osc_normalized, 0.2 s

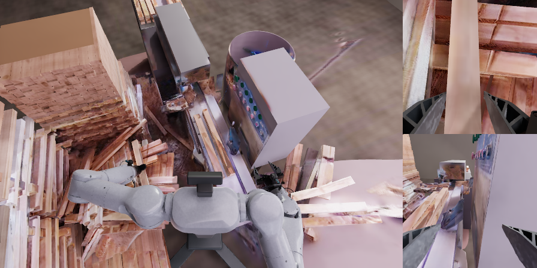R 258 -298 159, 94 25 -24, 27 -96 3, 78. L 322 414 -103, 43 -8 -90, 37 -89 25, 47. Camera -124 1 1206, 48 2 -88, 1 -100 -2

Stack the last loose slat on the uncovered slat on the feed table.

[0.000, 0.000, 0.000, 0.000, 0.000, 0.000, -1.00, 0.001, 0.001, -0.006, 0.008, 0.008, 0.000, 0.90]
